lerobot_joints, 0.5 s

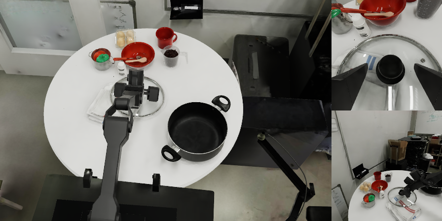R joints 1 164 114 4 -5 3, 645 28 81, 69 10 -71, 4 -99 -10, 79. Camera -208 -197 1266, 54 6 -84, 12 -99 0
{"j1.pos": 1.1, "j2.pos": 164.5, "j3.pos": 114.5, "j4.pos": 4.3, "j5.pos": -5.2, "j6.pos": 3.2, "grip.pos": 91}

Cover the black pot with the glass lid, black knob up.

{"j1.pos": 1.5, "j2.pos": 168.8, "j3.pos": 120.6, "j4.pos": 2.5, "j5.pos": -4.8, "j6.pos": 3.3, "grip.pos": 78}
